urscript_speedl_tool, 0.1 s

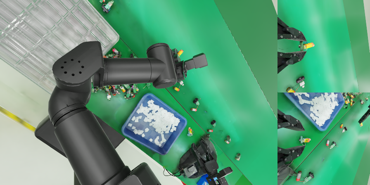R 631 676 -507, -4 77 64, 100 1 6, 52. L 454 680 -7, 58 77 28, 43 0 -90, 35. Camera 758, 35 91 -23, 93 -36 0

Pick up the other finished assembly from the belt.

speedl(in_tool([0.000, 0.000, 0.000, 0.00, 0.00, 0.00]), a=5) # right
rq_move(132) # right
speedl(in_tool([0.004, -0.001, -0.002, 0.00, 0.00, 0.00]), a=5) # left
rq_move(255) # left
